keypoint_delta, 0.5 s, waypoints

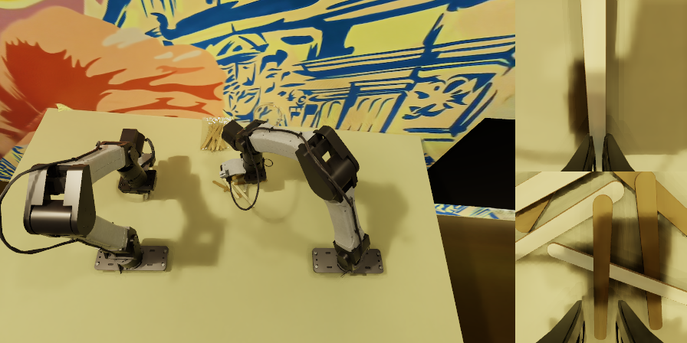R 6 898 451, 2 100 -1, -19 2 98, 22. L -338 903 407, -1 100 2, 100 1 -1, 8. Camera 925, 2 88 47, 100 -2 0

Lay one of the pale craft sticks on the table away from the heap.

R501513500499499494500500503 L499510500496500496505500496
